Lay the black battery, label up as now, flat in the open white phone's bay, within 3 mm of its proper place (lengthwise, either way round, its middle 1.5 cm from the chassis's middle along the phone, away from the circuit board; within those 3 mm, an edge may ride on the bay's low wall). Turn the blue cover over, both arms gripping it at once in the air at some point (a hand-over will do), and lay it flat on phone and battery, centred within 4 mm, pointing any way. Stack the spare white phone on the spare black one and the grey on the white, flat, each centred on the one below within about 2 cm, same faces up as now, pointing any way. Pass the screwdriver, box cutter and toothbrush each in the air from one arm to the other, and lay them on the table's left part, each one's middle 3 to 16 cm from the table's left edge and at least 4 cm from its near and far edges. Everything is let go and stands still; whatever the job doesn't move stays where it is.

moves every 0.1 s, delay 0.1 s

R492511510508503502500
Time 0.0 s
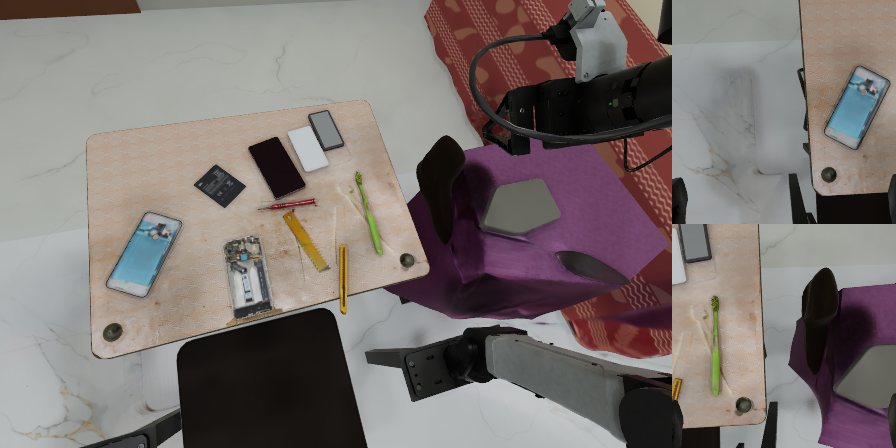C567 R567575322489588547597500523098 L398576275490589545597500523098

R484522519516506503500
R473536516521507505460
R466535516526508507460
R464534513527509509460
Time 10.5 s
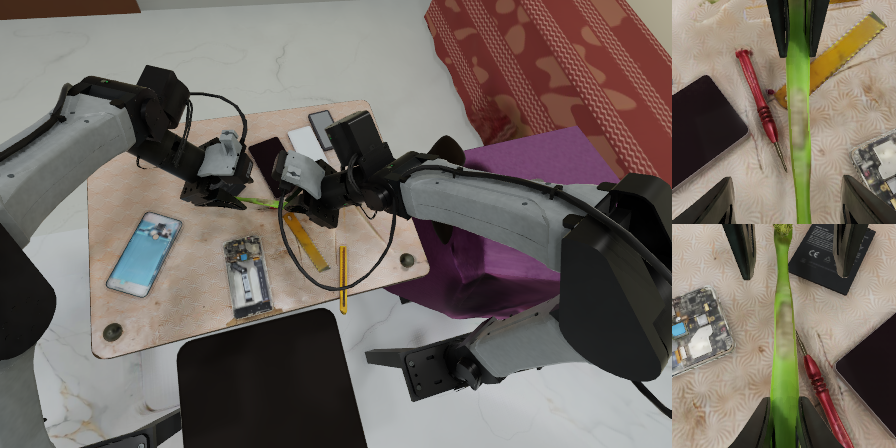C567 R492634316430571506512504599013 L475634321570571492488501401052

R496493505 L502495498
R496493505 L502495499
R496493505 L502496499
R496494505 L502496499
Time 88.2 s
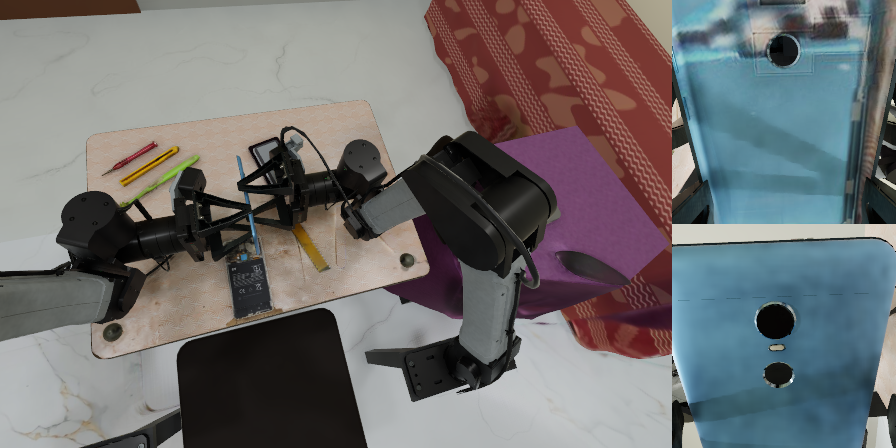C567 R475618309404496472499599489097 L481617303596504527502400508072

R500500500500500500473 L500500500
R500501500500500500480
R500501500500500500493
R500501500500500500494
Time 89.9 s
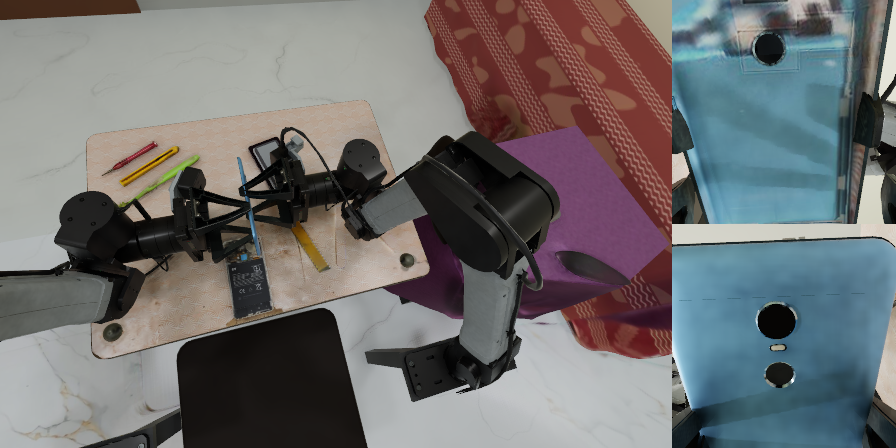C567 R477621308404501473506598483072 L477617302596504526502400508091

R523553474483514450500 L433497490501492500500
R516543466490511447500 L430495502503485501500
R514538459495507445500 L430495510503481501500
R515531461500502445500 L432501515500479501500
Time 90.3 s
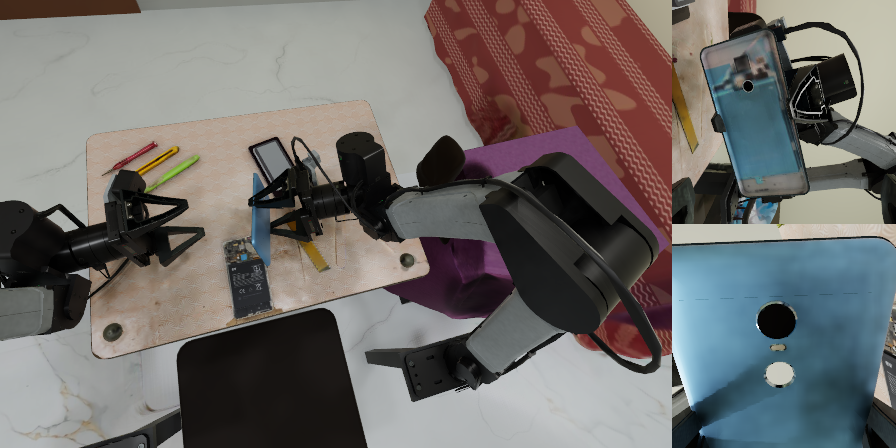C567 R480627303407533483537588471072 L453616303591503542500400506091

R516520468505498447500 L434509517496479499500
R519522473506493449500 L442510514495481499500
R524531475505491449500 L450509513495484498500
R527533476505488449500 L460508512496487499500
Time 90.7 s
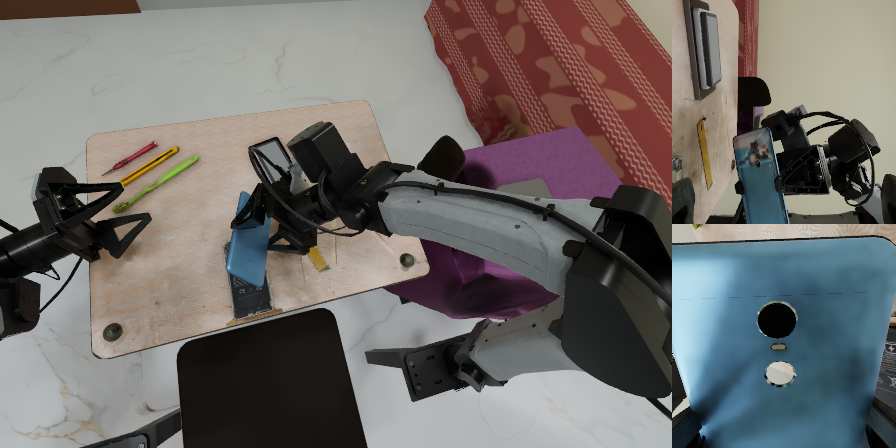C567 R478625297425565484567572479072 L435616307581503558499400506091

R528532476505485450500 L466508511496489498500
R528525478506482452500 L475508507496491498500
R528518479506479454500 L482509506496493498500
R524517482507479456500 L491505502497496499500
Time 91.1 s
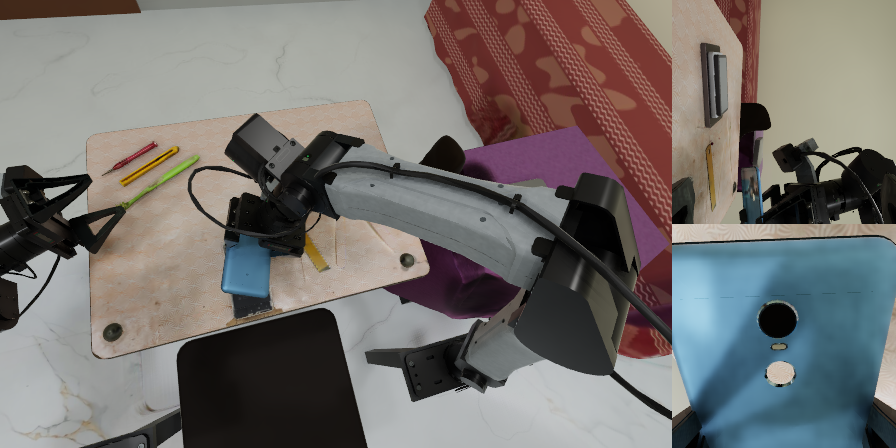C567 R478629293458589483591542495072 L426616310575503566498400506091

R522518484507479458500 L497502501498498500500
R517526488508482464500 L498502500
R512531492508484470500 L498502500
R509540495508489477500 L497501501
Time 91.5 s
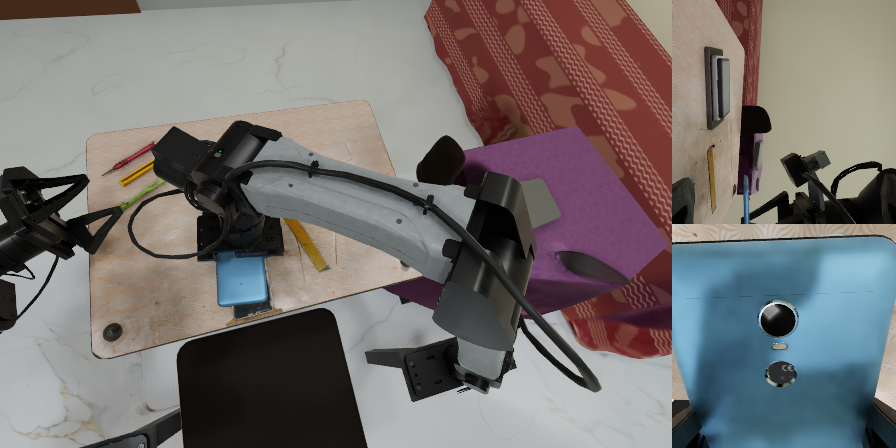C567 R475631290487598487598515515072 L425617310575503566498400507091

R505546497507492484500 L497500501
R506531497506496491500 L497500501
R505515498504498497500 L497500501
R507509498502499497500 L497500501
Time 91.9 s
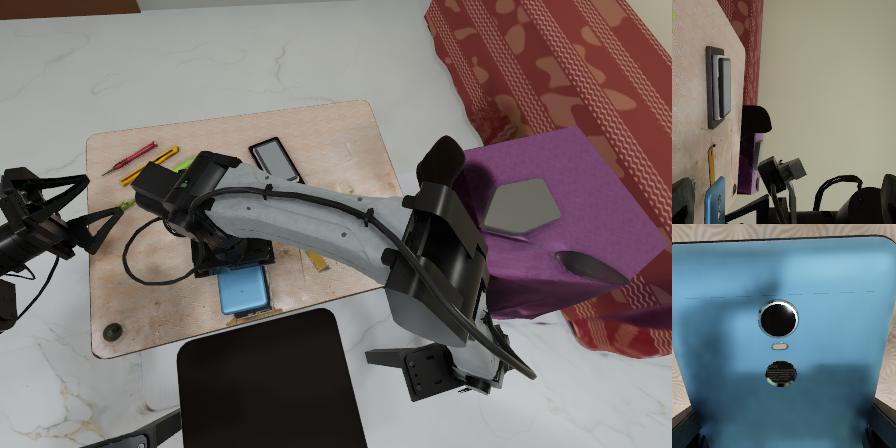C567 R473641289497600493597505522072 L425617310575504566498400508091

R507507498501499496500 L497500501
R508504498501499496500 L497500501
R509504497500499495500 L497500501
R511504496500499494500 L497499501
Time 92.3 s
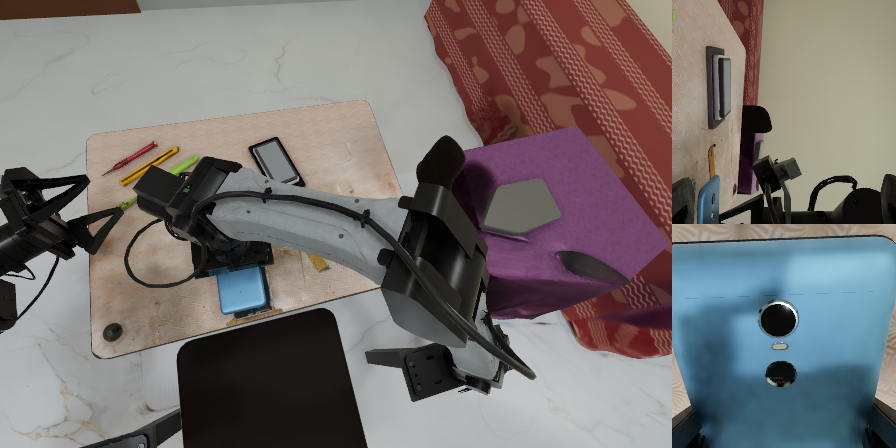C567 R472642289495600494597506522072 L425617310575504566498400508091

R511504496500499494500 L498499501
R511504496500499494500
R511504496500499494500
R511504496500499494500
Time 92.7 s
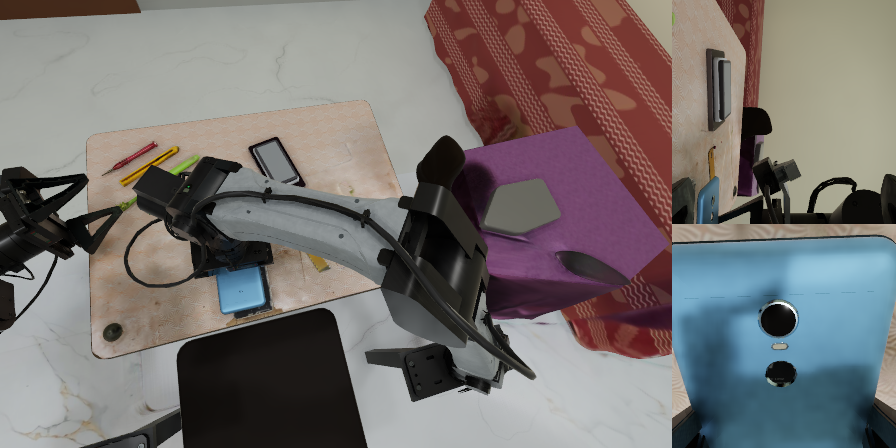C567 R472642289495600494597506522072 L424617310574504567498400508091

R511504496500499494500
R511504496500499494500
R510504496499499495500
R508504497499499496500
R507503498499499497500
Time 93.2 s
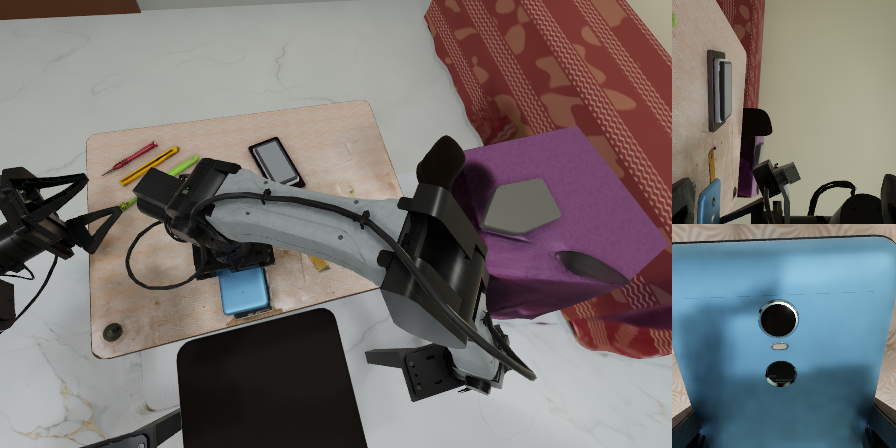C567 R473642289497600494597504523072 L424617310574504567498400508091

R506503498499499497500
R506503498499499497500
R506503498500499497500
R505503498
R505503498
R505503498
R505503498
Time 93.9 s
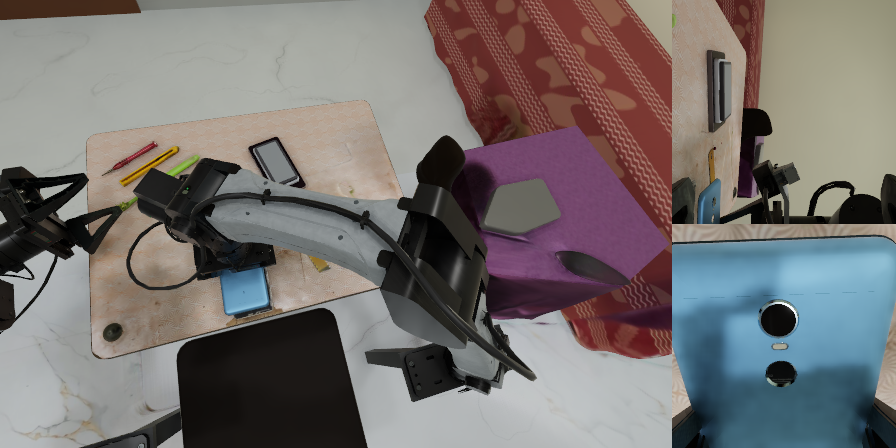C567 R474642289498600495597503523072 L424617310574504567498400508091

R505503498
R505503498
R504503498
R503503498
R502502499
R502502499
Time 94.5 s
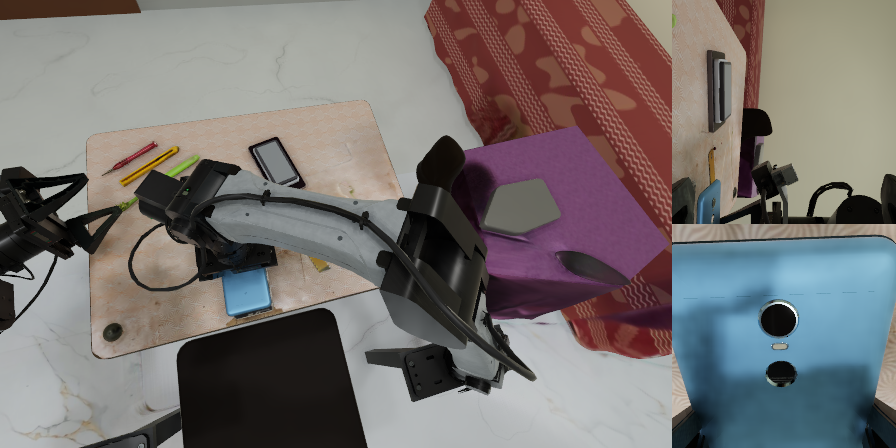C567 R475643288500600494597501523072 L424617310574504568498400508091

R501502499
R501502499
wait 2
R500509500501500500500
R500516501503501501500
R499519501504501501500
R496517502504501502500
R493509503504501504500
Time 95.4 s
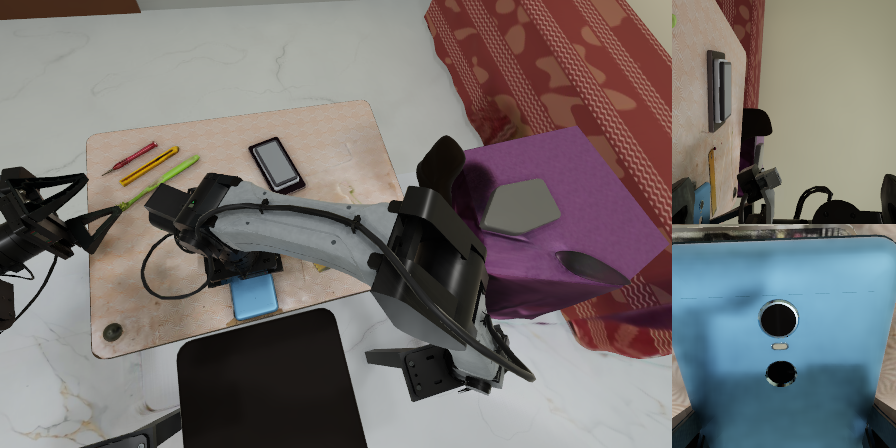C567 R477648287503600496597498524072 L424617310574504568498400508091

R494507503503502503500
R496505503502502502500
R496505502502502502500
R495503502501502503500
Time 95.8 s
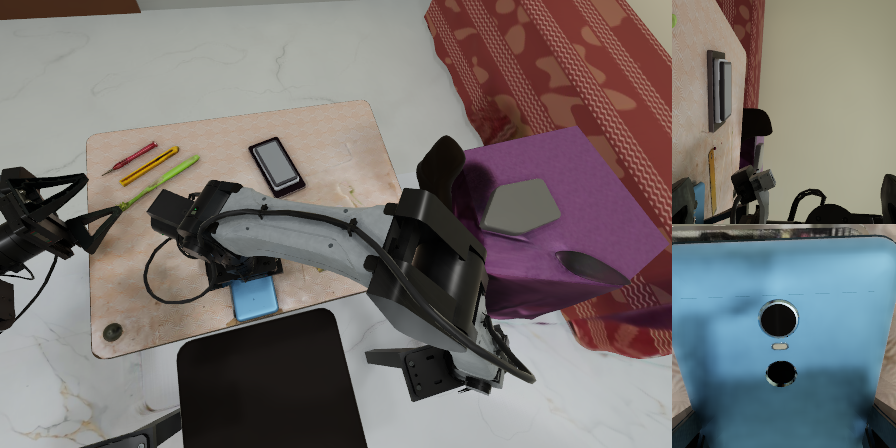C567 R477650287502600497597498525072 L424617310574504568498400508091

R494502503501502503500
R494502503501502503500
R494502502501502503500
R494502502501502503500
R494502502501502502500
R494502502501502502500
R494502503501502503500
R494502503501502503500
R494502503501502503500
R494502502501502503500
R494502502501502502500
R494502502501502502500
R494502503501502503500
R494502503501502503500
R496502502501502502500
R499503502501502501500
R498503502502502501500
R496503503502503502500
R495504504502503503500
R494504504502503503500
R494503503502502503500
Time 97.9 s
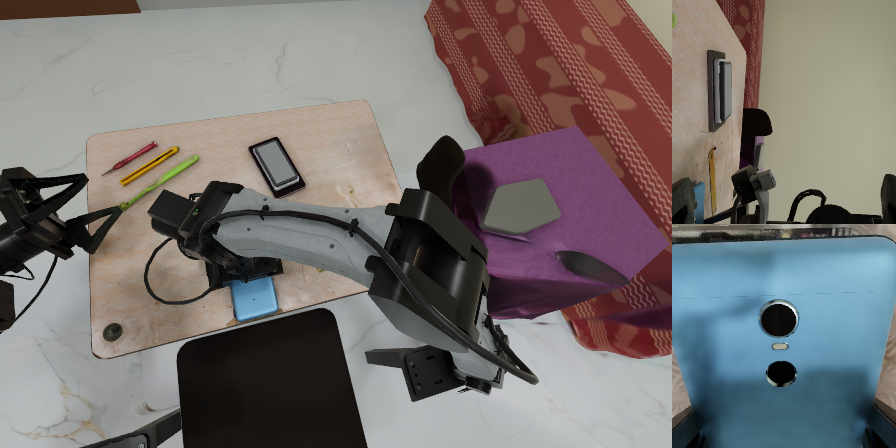C567 R477650287502600497597499525072 L424617310574504568498400508091

R493502503501502503500
R493502503501502503500
R493502503501502503500
R493502503501502503500
R493502503501502503500
R493502503501502503500
R494502503501502502500
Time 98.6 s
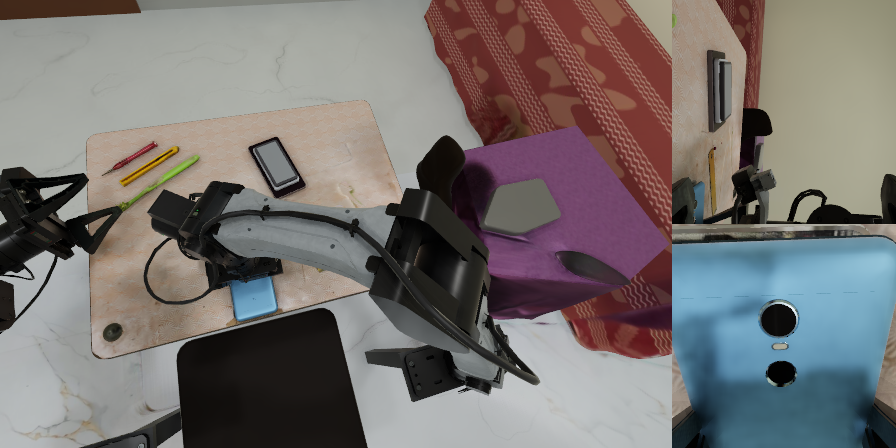C567 R476650288500600498597500524072 L424617310574504568498400508091

R498501501
R502501500
R503501499
R503501499
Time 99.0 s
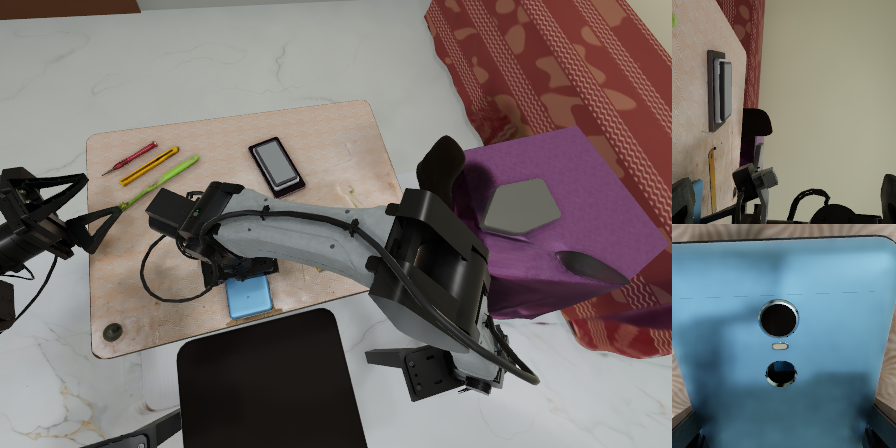C567 R475650288497600499597503523072 L424617310574504568498400508091

R503501499
R503501499
R503501499
R503501499
R502501499
R502501499
R505502499
R507502499500499497500
R508503498500499497500
R508503498500499497500
R508503498500499496500
R508503498500499496500
R506502499500499498500
R503501499500500499500
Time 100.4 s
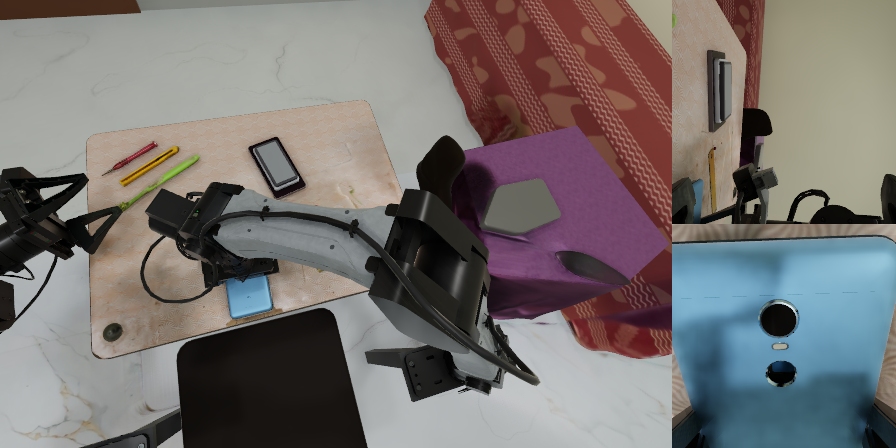C567 R475650288498600500597502523072 L424617310574504568498400508091

R502501499
hold
hold
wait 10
R501500499500500500522
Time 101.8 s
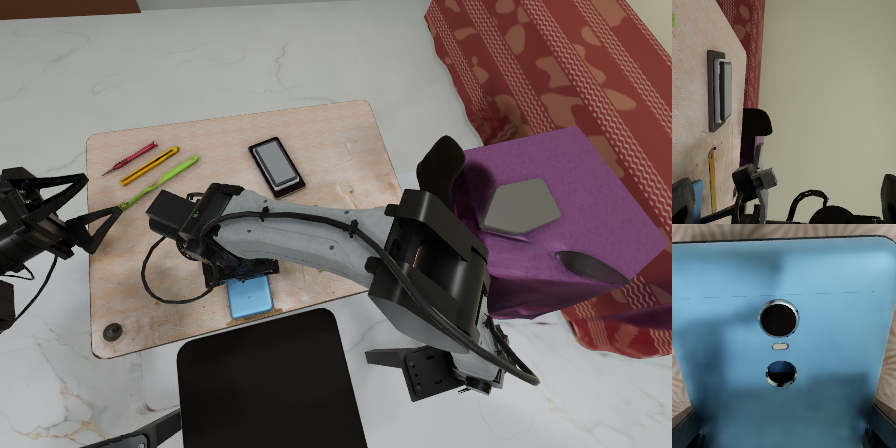C567 R475650288498600500597502523072 L424617310574504568498400508091

R500500500500500500522
R500500500500500500520
R500500500500500500506
hold
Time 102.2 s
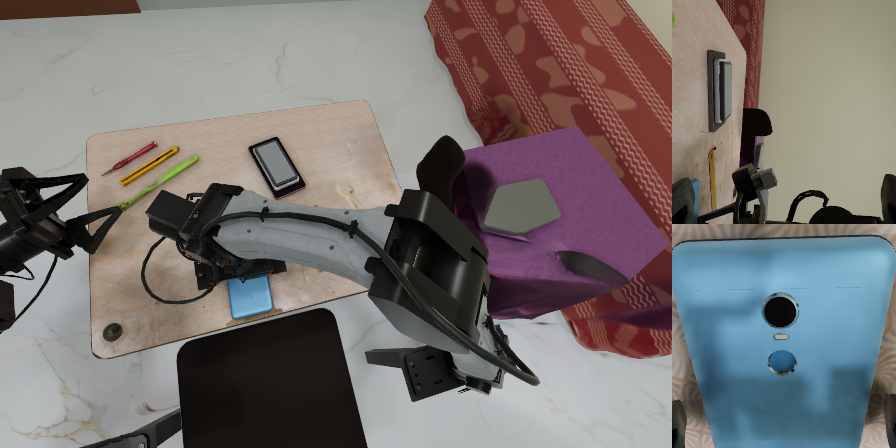C567 R475650288498600500597502523097 L424617310574504568498400508091

hold
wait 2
R509476496496500496500
R517453492493499492500
R512438497498500495500
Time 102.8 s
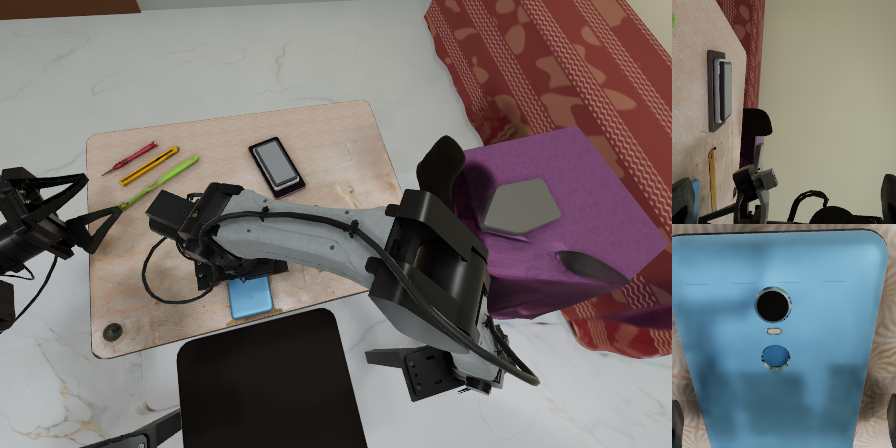C567 R476646288502600498597499523097 L424617310574504568498400508091

R506435502503501499500
R504447504510502502500
R500454506515501505500
R497462503514500507500
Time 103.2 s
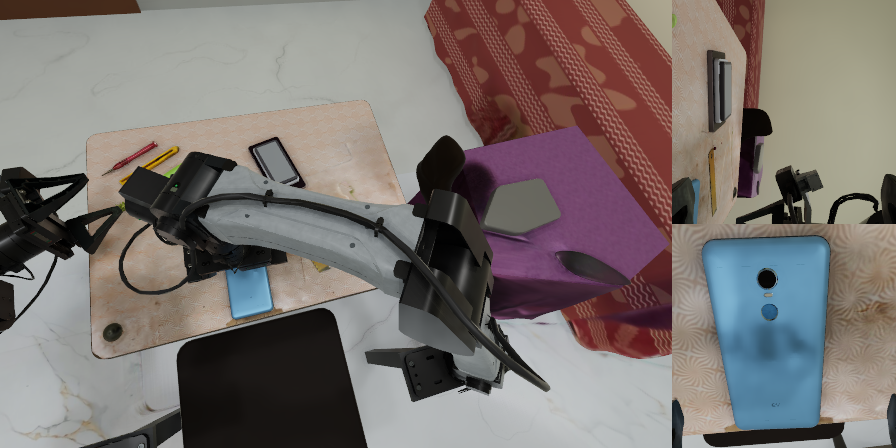C567 R476634289503600502597496522097 L424617310574504568498400508091

R495468503511500508500
R496481503505500506500
R497492503501500504500
R497494502500500504500
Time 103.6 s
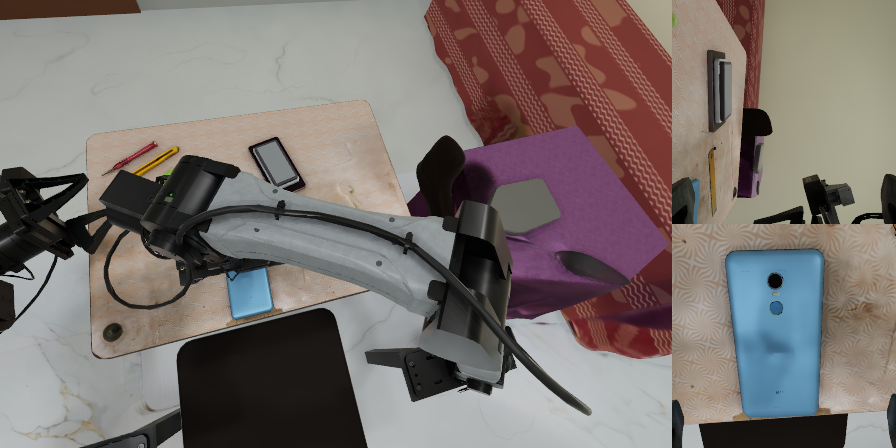C567 R475629288500599510597498523097 L424617310574504568498400508091

R497494502500500504500
R497494502500500504500
R497494502500500503500
R498494502500500503500
R498494502500500503500
R498494502500500503500
R498494502500500503500
R498494502500500503500
R498494502500500503500
R498494501
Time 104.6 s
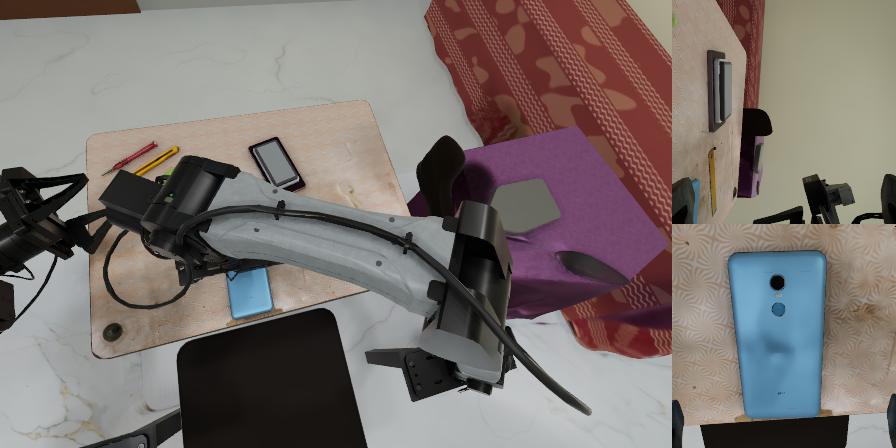C567 R475629288499599510597498523097 L424617310574504568498400508091

R499494500
R499494500
R500495500
R500496500
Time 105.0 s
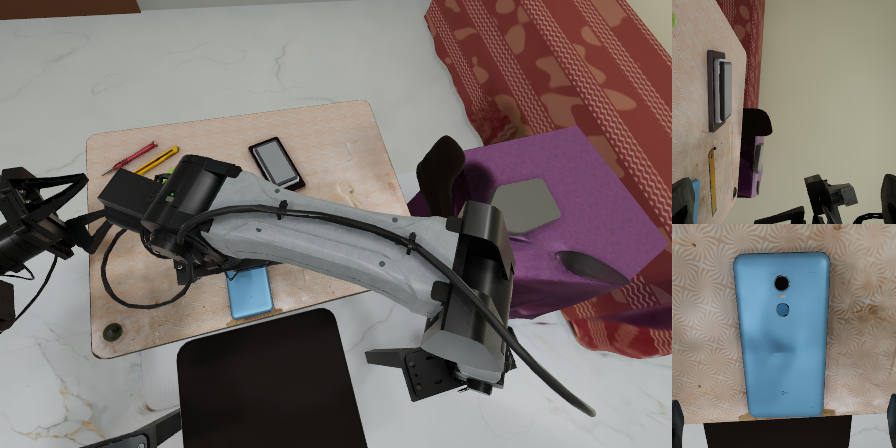C567 R474628288498599510597500523097 L424617310574504568498400508091

R500497500
R501497500
R500497500
R500497500
R501497500
R500497500
R500497500
R500497500
R500497500
R500497500
R500497500
R500497500
R500497500
R500498500
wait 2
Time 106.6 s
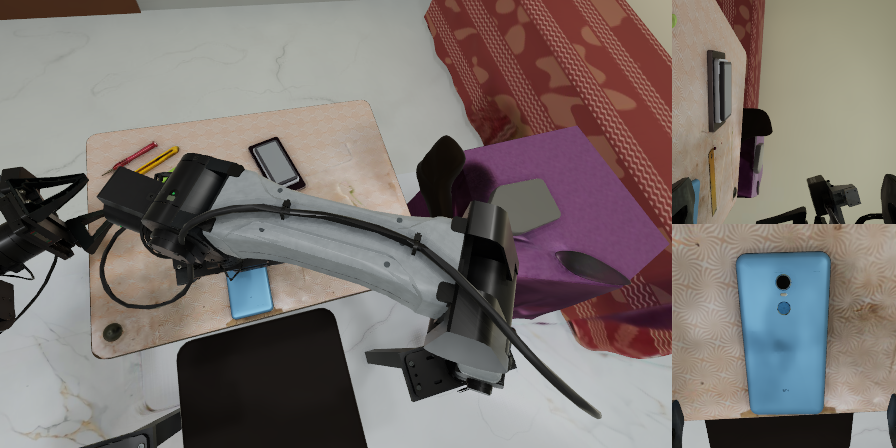C567 R474627288497599510597500523097 L424617310574504568498400508091

hold
hold
hold
hold
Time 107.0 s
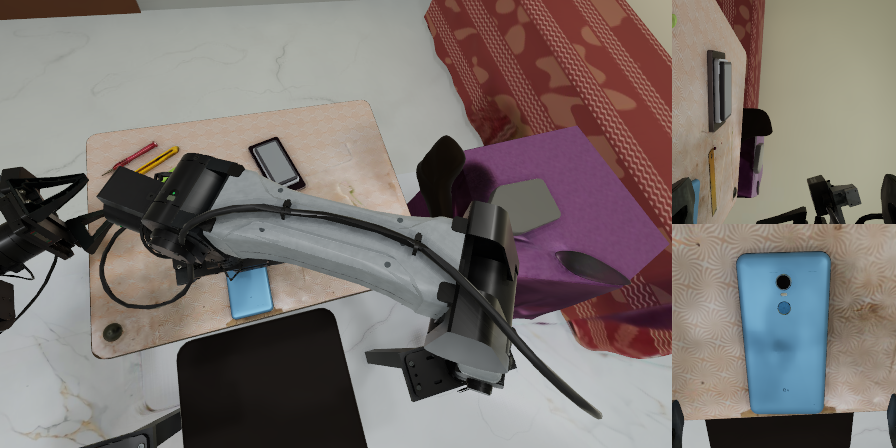C567 R474627288497599510597501523097 L424617310574504568498400508091

done
